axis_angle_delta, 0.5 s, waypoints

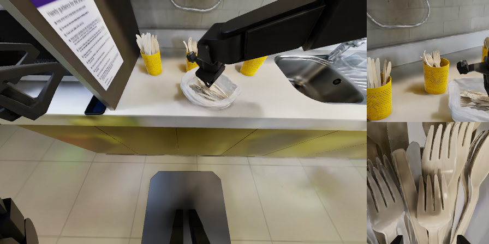R 584 -92 73, 24 -23 -94, 69 -64 34, 32. L 395 266 266, 82 -57 4, -57 -82 0, 99. Base. Camera 218 26 363, 51 -1 -86, 0 -100 1

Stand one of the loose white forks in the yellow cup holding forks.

right position: 1.0 -0.3 -1.0; rotation: 0.63 0.63 0.45 3.8; gripper: 3.2
left position: 0.0 0.0 0.0
base: 0.0 0.0 0.0
